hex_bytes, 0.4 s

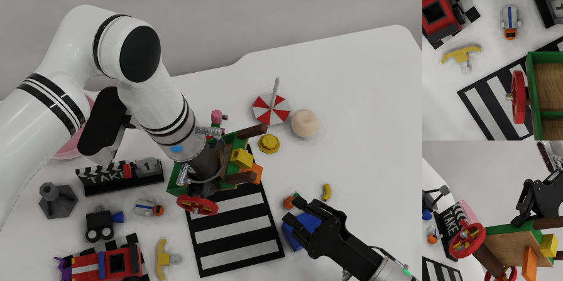R 134 653 213, -74 7 67, 29 -87 41, 33. L 5 621 251, 29 96 -3, 25 -4 97, 4. Camera 804, 0 89 46, 100 0 0

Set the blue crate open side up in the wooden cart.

80080080080080080075188A7AF8B487B98BB3AFFF
